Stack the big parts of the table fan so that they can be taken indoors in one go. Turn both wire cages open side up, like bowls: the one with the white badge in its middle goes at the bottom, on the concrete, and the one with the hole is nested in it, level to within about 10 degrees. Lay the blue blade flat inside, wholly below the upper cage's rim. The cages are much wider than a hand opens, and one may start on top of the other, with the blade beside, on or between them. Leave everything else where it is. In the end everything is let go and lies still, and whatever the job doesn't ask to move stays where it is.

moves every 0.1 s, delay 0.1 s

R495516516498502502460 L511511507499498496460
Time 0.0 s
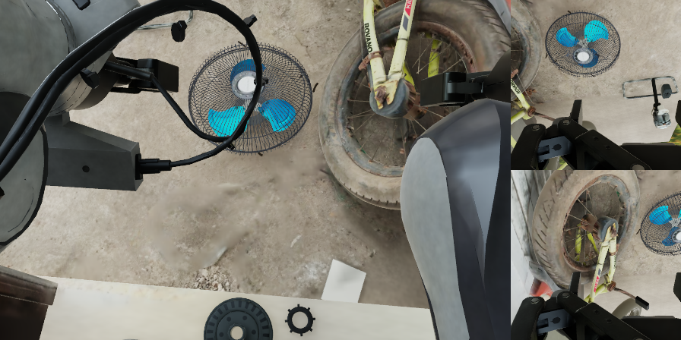C566 R556608317505588547400503505089e532564170 L456605325503587549400498509088e427564177

R489531531496504503460 L522522514498496492460
R483544547495505505460 L532533521497494489460
R478552557494506506463 L538540525496493488460
R477554562493506506478 L539543527495493487460
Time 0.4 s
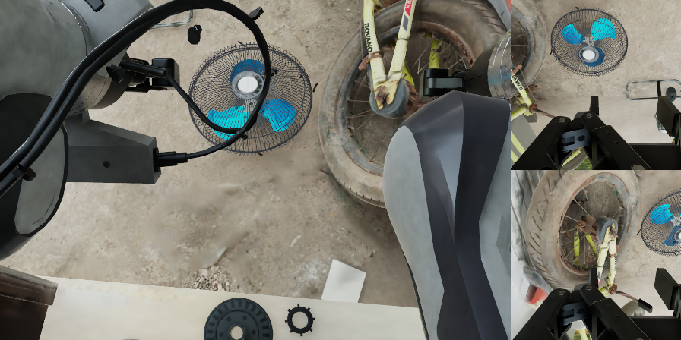C566 R553617325504589545400500509048e534556179 L461612329507587549400506505048e428559182

R477553563493506506488 L538544528495493487460
R478550564493507506500 L535545528495493487466
R477546566494507506500 L533546527495493487480
R477545567494507506500 L529548527495493487492
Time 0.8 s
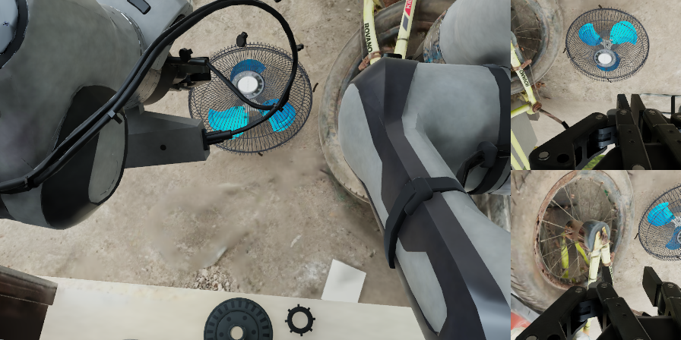C566 R547633341503592539401497515036e536543203 L470625337514587547402517498001e429549195

R476545567495506506500 L525549526495493487500
R476545568495506506500 L519551526495493487500
R476545568495507506500 L514552525495493487500
R476545568496507506500 L508553525495493487500
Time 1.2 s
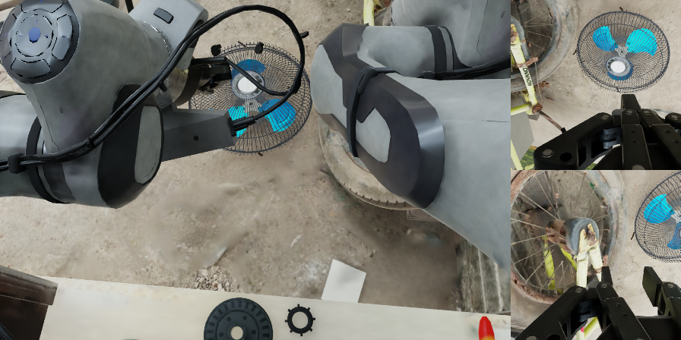C566 R541647358501594534402494520036e536537230 L475639344522586545405529490000e430541213

R476545569496507506500 L504554525496494488500
R476546568497507506500 L497554524496495488500
R476546568497507506500 L493554524496496489500
R476546568497507506500 L488552525496496490500
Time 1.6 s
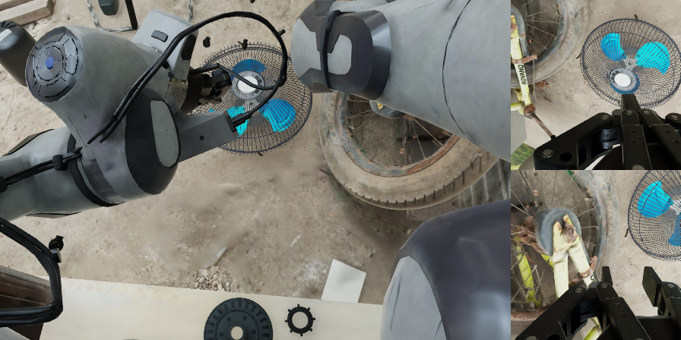C566 R534660375499595530404491526036e537541255 L474655349531585543411542482000e428537234

R476546568498507506500 L485549527497496491500e525504567
R476545569498508506500 L481548528498496492500e539506558
R475546569498508506500 L477548529498495492500e548509551
R475546568498508506500 L473549529498496491500e550511549
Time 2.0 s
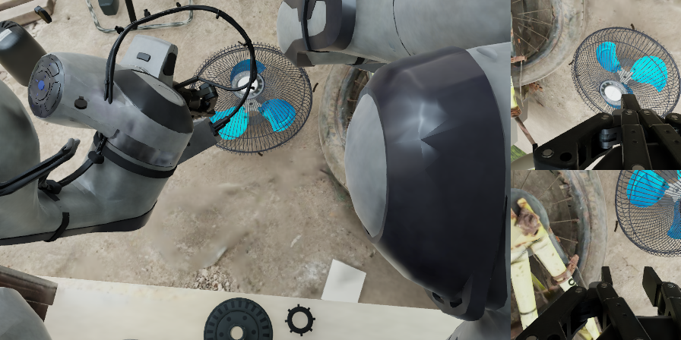C566 R527676394496596527407487533036e536552278 L468671352539583540417551476000e432538252

R475547567498508506500 L469549530498496492500
R476548566497508506500 L464547527498496493500
R477548565497509506500 L463544523498496493500
R478549565497509506500 L462542519497496493500
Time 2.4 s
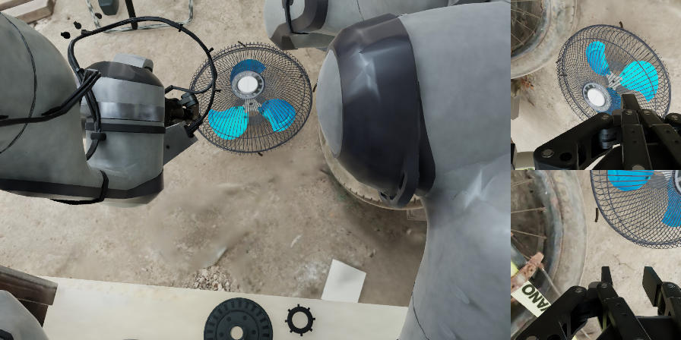C566 R521688408494597525409484539036e534566292 L459683356545581539422556472000e441541263

R478550565497509506500 L461541517497496492500
R478552564497510506500 L460541515496496492500
R479554563498511507500 L459541514496496492500
R482553555499512507500 L462539512495497493500
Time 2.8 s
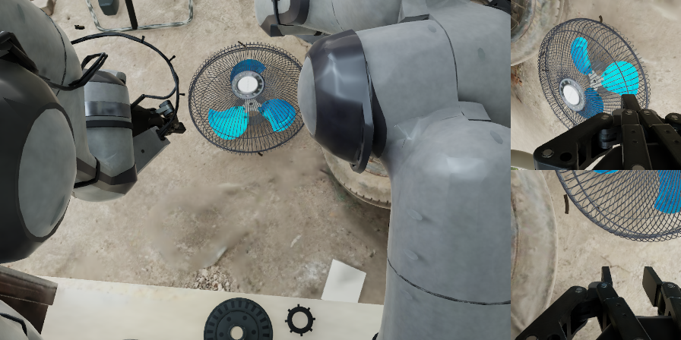C566 R515703423491597522414481548036e532585305 L448694357551578536429562465000e446548276

R485553548499512507500 L465537511495498494500
R488541537500510506500 L473530509496499496500
R491529529500508504500 L481522507497500497500
R493513520500505503500 L490513505
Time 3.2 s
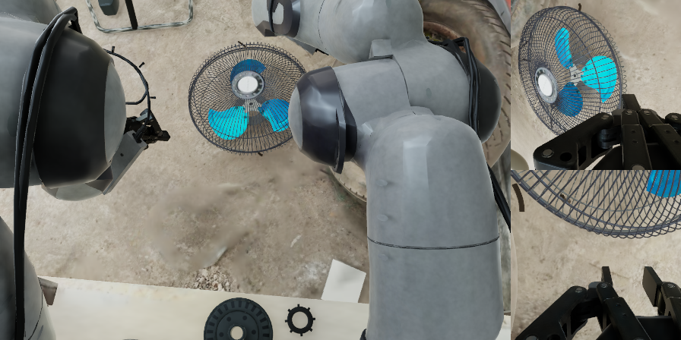C566 R511719434488597522421477556036e530606311 L438704358554577534434563459000e448555287

R495502513500503502500 L496506505
R496496509 L499501504
R497494506 L500499504
R497495504 L500499503
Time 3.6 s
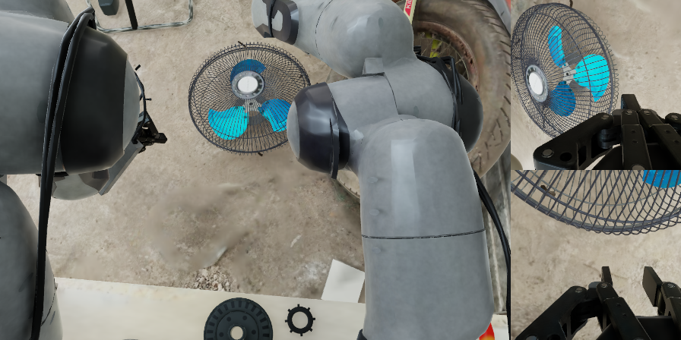C566 R511719436487597523421476557036e530612312 L437706359554577534434563459000e449557290

R497497502 L500499503
R498499502 L500499503
L499500501
hold
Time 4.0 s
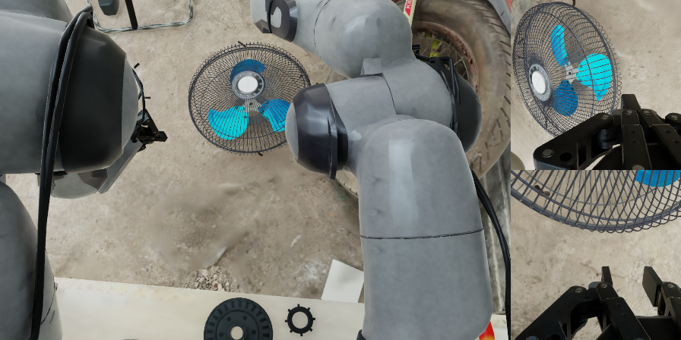C566 R510718436487597522422476558036e530612312 L437705360555577534435564460000e448557290

hold
hold
hold
hold
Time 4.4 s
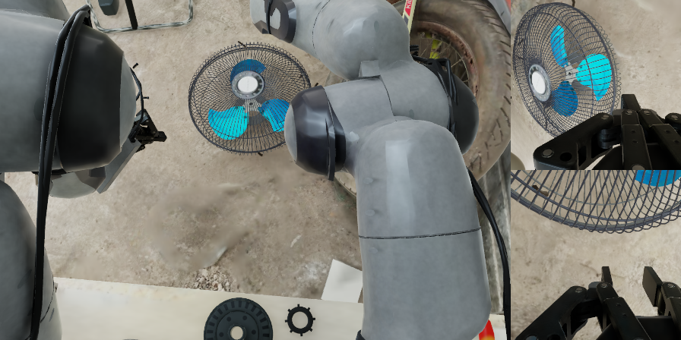C566 R510719437487597523422476558036e529613312 L437705360555577533434564460000e448557290

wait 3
R500514499 L493501496
R500529499 L486503492
R500533500 L484503491
R499539501 L479504488
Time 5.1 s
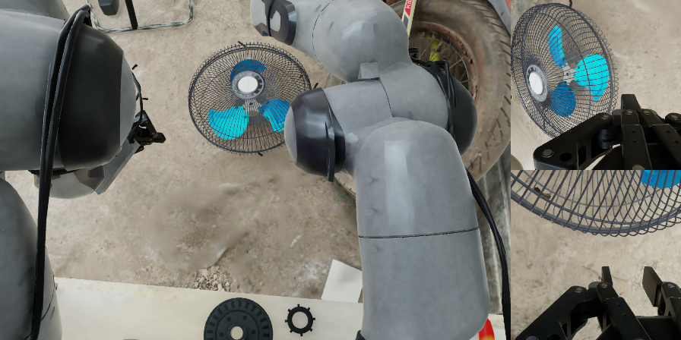C566 R510724436487597521422477558036e529616312 L435706359555577533434564459000e447558291

R498540502 L476505485
R493529498 L473506483
R489518494 L472507481
R489507491502501500500 L473508479
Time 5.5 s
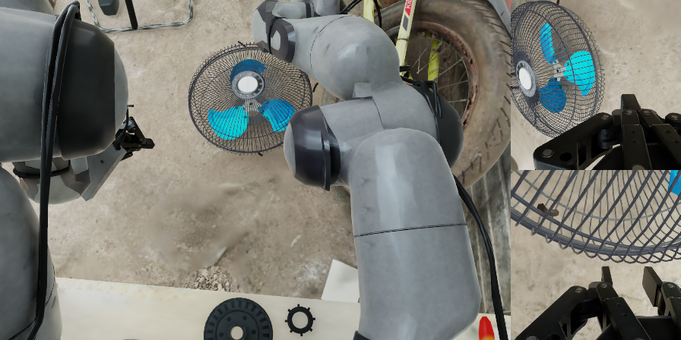C566 R509734434487597521422477558036e529624312 L428708356555577533435564459000e445559293

R490499488502503500500 L474509479
R490496477499504500500 L475509479
R489494467496505501500 L475510479
R486492457492506501500 L475510480
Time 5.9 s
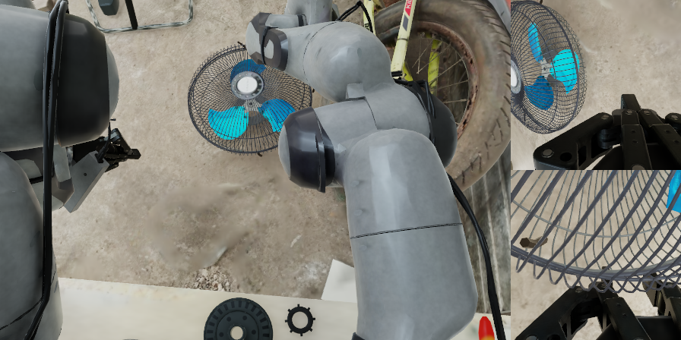C566 R506736432487596523424475561036e527621312 L420712351555577533435564459000e442562296

R482492450489506502500 L475511480
R478492446487506502500 L475512481
R476493444486506503500 L475513483
R475494443485506504500 L475514485e484513512
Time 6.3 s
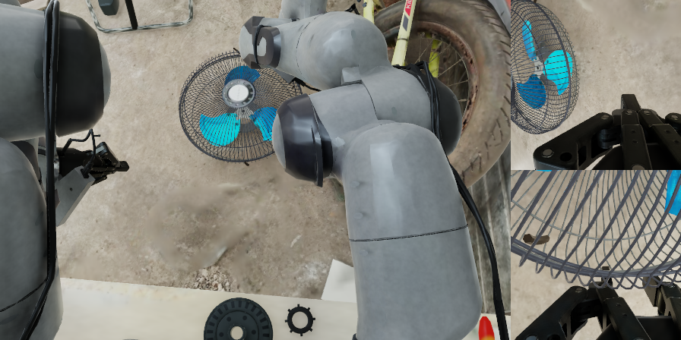C566 R502736422486598515429480568036e525613311 L413716345555577533435564459000e438565300

R474493444485506504500 L475516487e483514513
R473493445485506504500 L476518489
R471493445485506505500 L478520490
R469493446485506506500 L482524492
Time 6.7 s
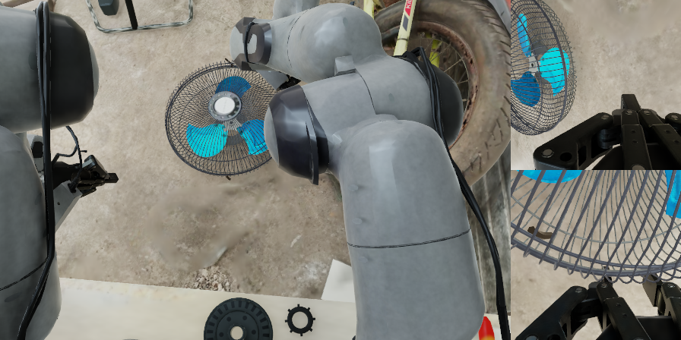C566 R495736409483599502436488576036e523607311 L405721340555577533435564459000e433571304

R467493446486506507500 L486528493
R466492448486506507500 L491521497
R465492448486506507500 L495514501
R464491450487507507500 L497506504
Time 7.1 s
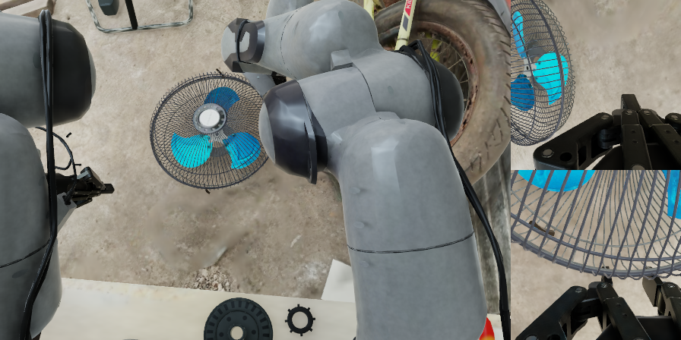C566 R489737399478597492441494581036e522604310 L403727337556577531435564459000e431575307

R465490453488506507500 L498500506503500501500
R472489462490505506500 L499498506503499501500
R476489466493504504500 L498497505503499501500
R479489470495504503500 L499498504503499501500
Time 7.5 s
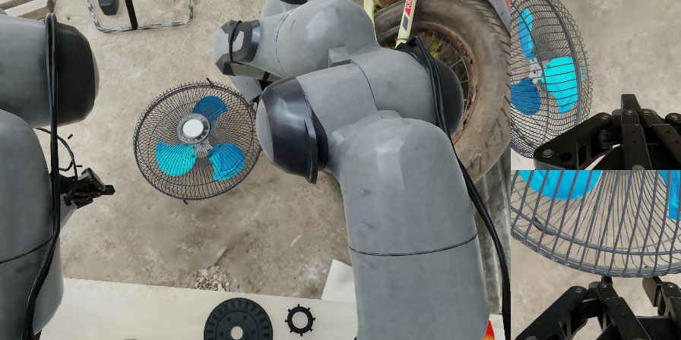C566 R481737390473595484447499585036e521601309 L403728338556577531434564460000e431577308

R483489474497502502500 L499498504503499501500
R489487480 L499498503
R495485486
R497486489
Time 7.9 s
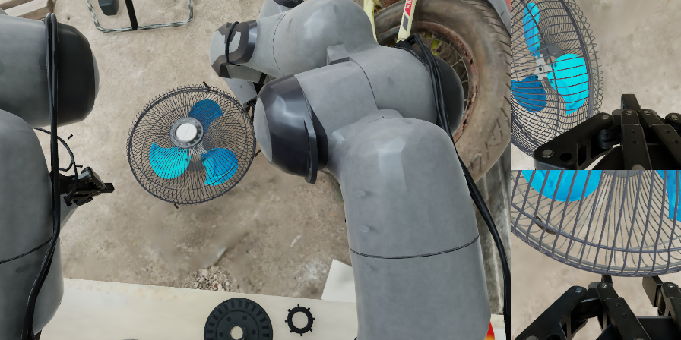C566 R480736388472594483448501585036e521600309 L402728339555577533434564460000e431577308

R497484490 L501499499
R498482490 L501499498
R499480490 L501499498
R500479490 L501499498
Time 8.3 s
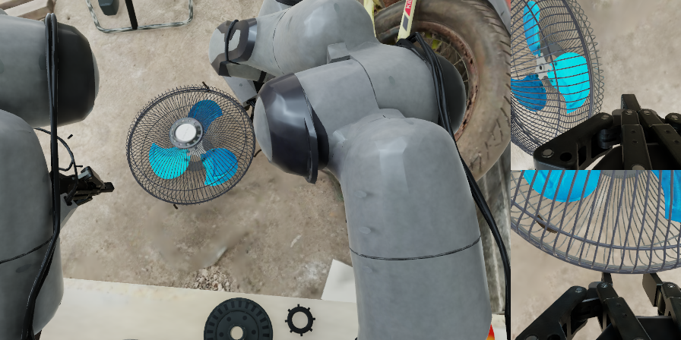C566 R480735389472595483448500586036e521599309 L402728339555577533434564461000e431577308

R500479489 L501499498
R500482488 L501499498
R500485487 L501499498
R499488487 L501498499
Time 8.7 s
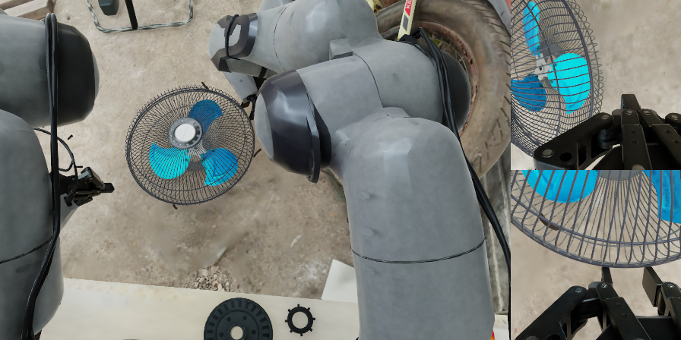C566 R480732389472595483448500586036e521597308 L402728339555577533434564460000e431577308

R499490487
R499491487 L500498501
R499491487 L500498501
R499492488 L501498501
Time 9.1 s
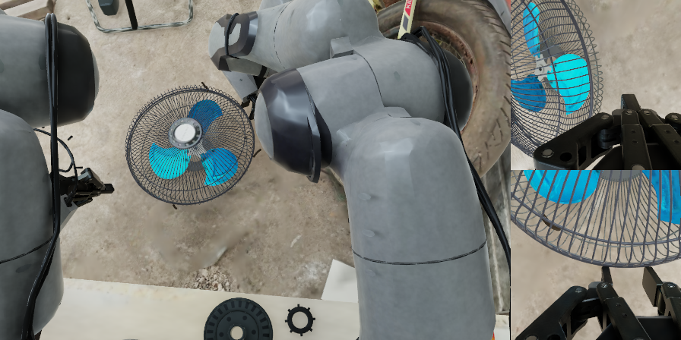C566 R480731388472594483448500586036e522596308 L402728339555577533434564460000e431576308

R499494489 L501498501
R499498492
R500502495
R500504498
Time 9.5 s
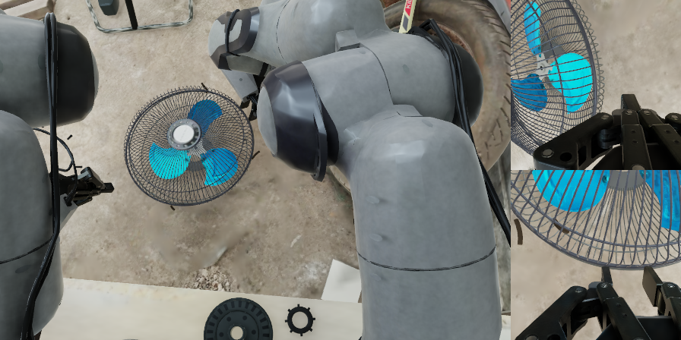C566 R480728385471594482448501586036e522593307 L402727339555577533434564461000e431576308

R500505501
R499504503
R499503503
R499503503
R500503503
R500503503
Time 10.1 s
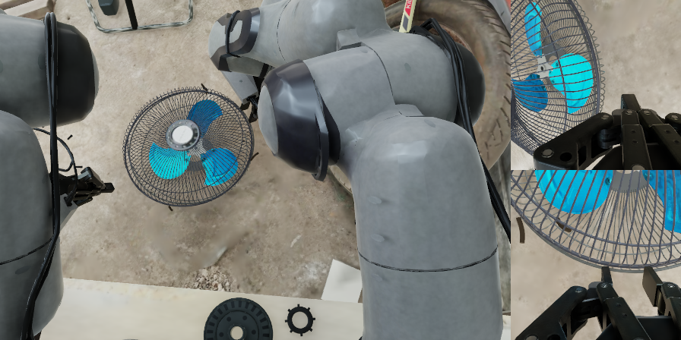C566 R480729385471594482448501586036e522592307 L402727339555577533434564461000e431576308

R500503503
R500503503
R500503503
R500503502
R500502502
R500501502
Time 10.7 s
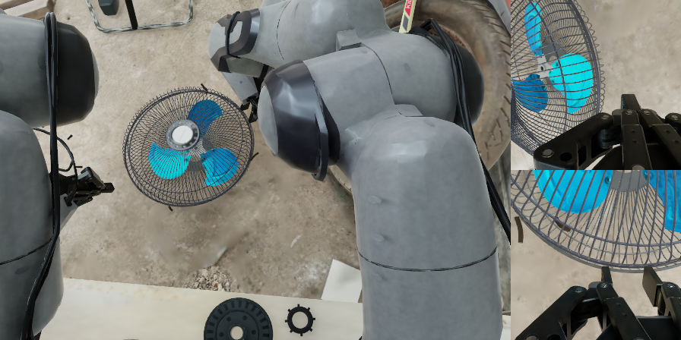C566 R480729385471594482448500586036e522593307 L402727339555577533434564461000e431576308

R500500502
R500500502
hold
hold
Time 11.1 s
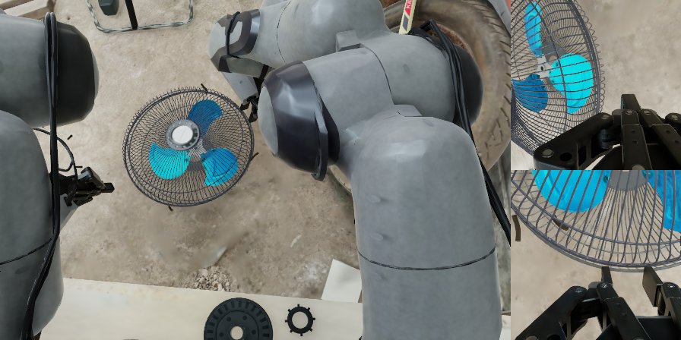C566 R480730386471594483448500586036e522593307 L402727339555577533434564461000e431576308

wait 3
R500498503 L507501507
R500496506 L514502514
R500496506 L520502517
R501497504 L523502519
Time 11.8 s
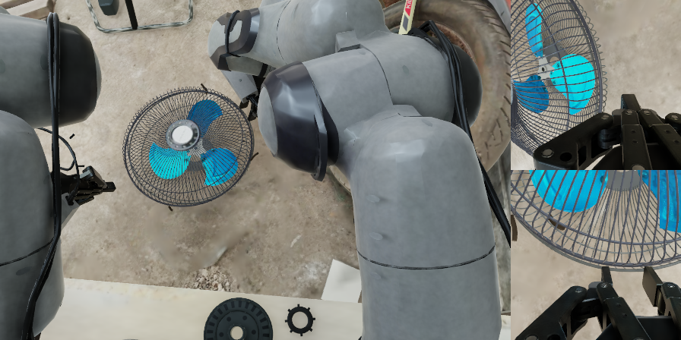C566 R479729387470594483448499585036e522594307 L405727340555577533434564461000e432576308

R501499501 L520502517
L515502514
R499501497 L510502512
R496501496 L508502511
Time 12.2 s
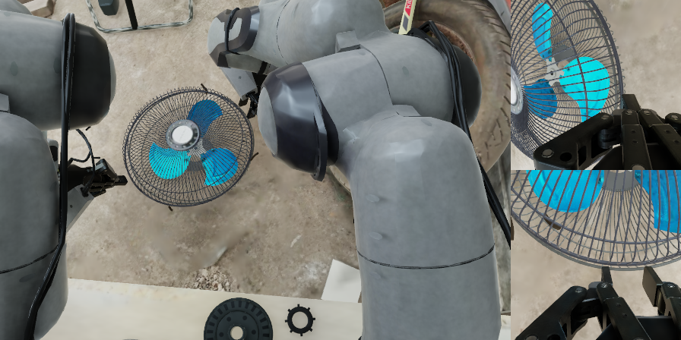C566 R479728388470594483448499585036e522594307 L410727344555577532433564461000e436575307

R495501496 L507501510
R495500495 L506501510
R497499496 L504499508
R497497496 L505496508
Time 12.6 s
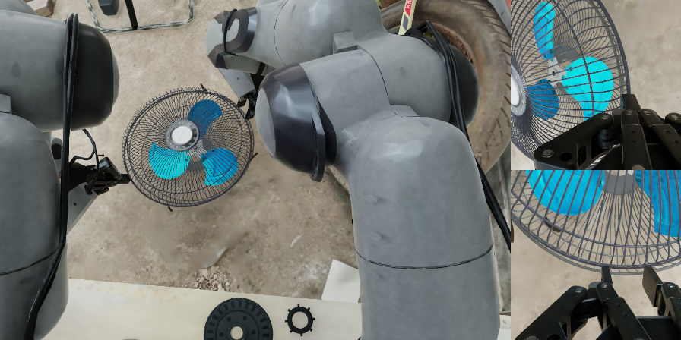C566 R478728387470594482447499585036e522594307 L411727344555577532433563461000e436575307

R500497499 L508495511501498498500
R504496502 L512494514501498497500
R508496506 L517493517502498495500
R512497508 L521493519503499494500
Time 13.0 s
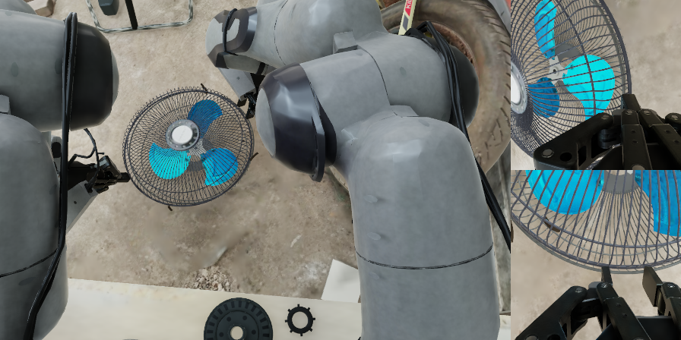C566 R479728388471594483447499585036e522594308 L412726346555577533434564461000e437574307

R515502509 L523492520504499491500
R516508508 L524491520505499490500
R515515507 L524489520507499487500
R514520507 L523487520508499486500e481501502
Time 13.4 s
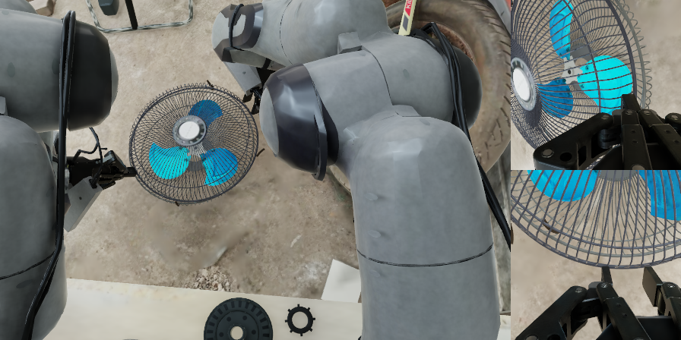C566 R483729391471594483448500586036e523597309 L417724348560572535439570463000e435573306

R512524506 L522486520508499485514
R510526506 L521485521509499485508
R508526505 L520486520510500485516
R504523503 L520488519510501486500
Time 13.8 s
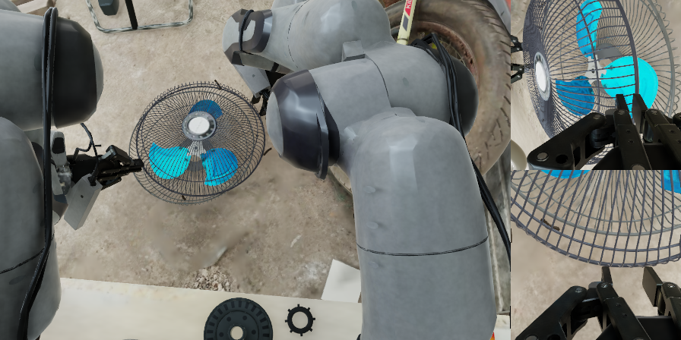C566 R487737393471594483449500586036e524603310 L422719351568561540449579467012e432573306

R502517503 L516492516508501489507
R500513502 L514496515507501491509
R500510502 L513499514506501492508
R500509501 L512501513505501493508
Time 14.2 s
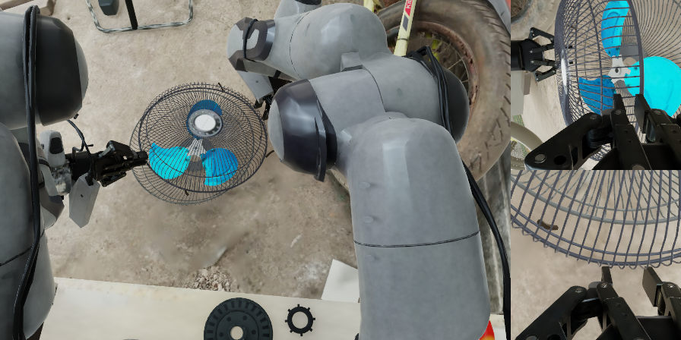C566 R488741393472594483449500586036e525607311 L424717353572555543454584471023e429573306

R500507501 L511502512505501494500
R500507500 L510503512505501494500
R500507500 L510503511505501494500
R499507500 L511504511505501494500
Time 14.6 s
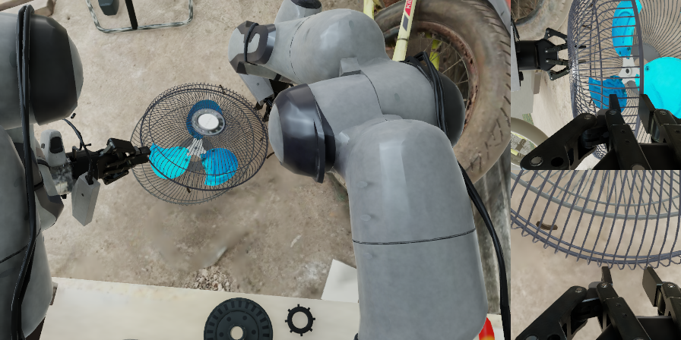C566 R488744394472594483448500586036e525610311 L426715354574550545458586473024e428574306

R499505500 L509505511504501495500
R499503500 L508507510503501496500
L507508509503501497500
L506509508503501497500
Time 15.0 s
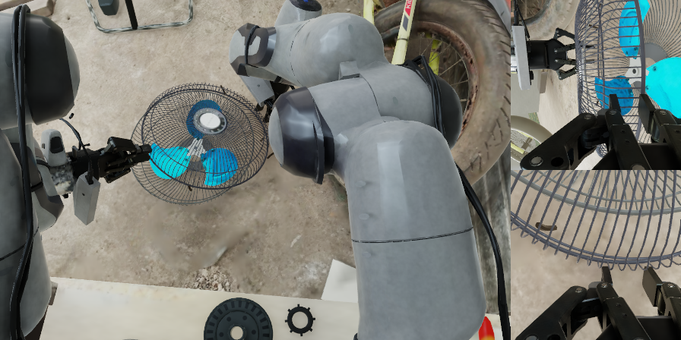C566 R488745394472594483449500586036e525611311 L427714355575549545459587474024e427574306

R498499498 L506509508503500497500
R498499498 L505509508502500497500
R498499498 L505509507502501497500
R497499498 L505508507
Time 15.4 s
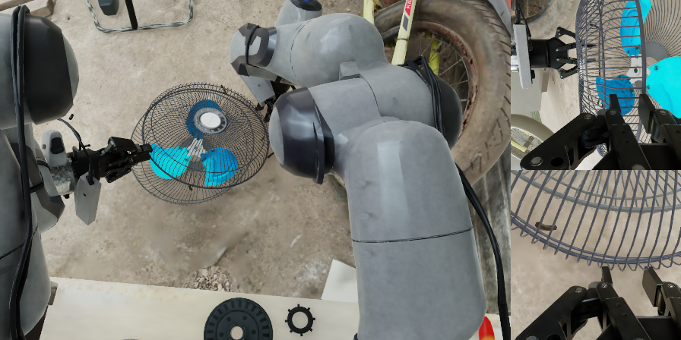C566 R489745394472594483448500586036e525612311 L427714355575547546460588475024e426574307

R496499497 L505508506
R496499497 L505507505
R495499497 L505506504
R494500496 L505505503
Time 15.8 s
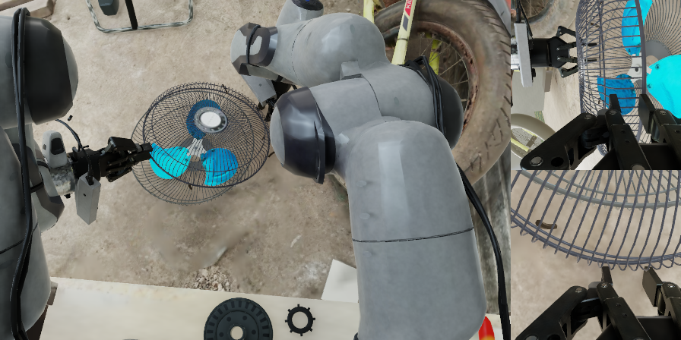C566 R489745395472594483448500586036e525612311 L427715356576546546461589476024e425576308

R494500496 L506504503
R493500496 L506504502
R493500496 L506504502
R493500496 L506504502
R493500496 L506504502
R493500496 L506504502
R493500496 L506504502
R493500496 L506504502
R493500496 L506504502
R493500496 L506504502
R497500498 L502501500501501498500
R500500500 L499499499503501495500
L496497497505501491500
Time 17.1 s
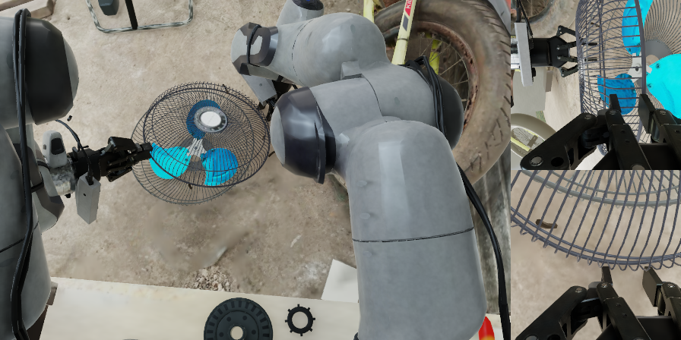C566 R490745395472594483448500585036e525612311 L427715357577543547463590478024e423578309

R501499500 L492495496507501488500
R500498501 L494496496508501485528
R500498502 L496497497509501484528
R500498502 L502499499507502486527
